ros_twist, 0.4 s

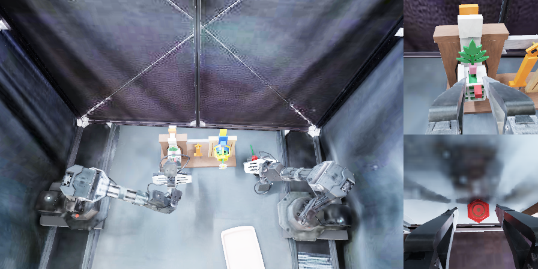R 256 -282 20, 57 10 -81, -15 99 1, 47. L 175 91 181, 95 7 -30, 8 -100 1, 20. Camera -240 -37 1267, 44 1 -90, 4 -100 1

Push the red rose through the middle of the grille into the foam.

right_twist: {linear: {x: 0.001, y: 0.000, z: -0.002}, angular: {x: 0.00, y: 0.00, z: 0.00}}
right_gripper: {position: 0.046}
left_twist: {linear: {x: 0.000, y: 0.000, z: 0.000}, angular: {x: 0.00, y: 0.00, z: 0.00}}
left_gripper: {position: 0.019}
